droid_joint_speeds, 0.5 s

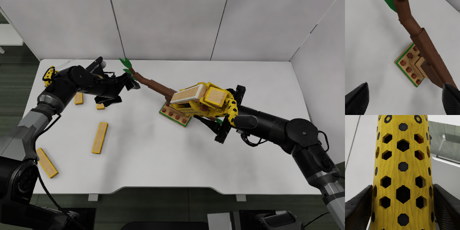R joints 13 68 -50 80 47 69, 274 -87 350, 48 84 -27, -87 39 -32, 62. L joints -12 96 -75 -30 48 -19, 394 145 208, 35 -46 -82, 29 -77 56, 78. Camera 4 -2 856, 43 -1 -90, 2 -100 2

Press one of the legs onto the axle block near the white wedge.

[-0.04, 0.06, -0.03, -0.10, 0.00, 0.49, 0.79, 0.11, 0.22, -0.10, 0.41, -0.05, 0.08, 0.21]
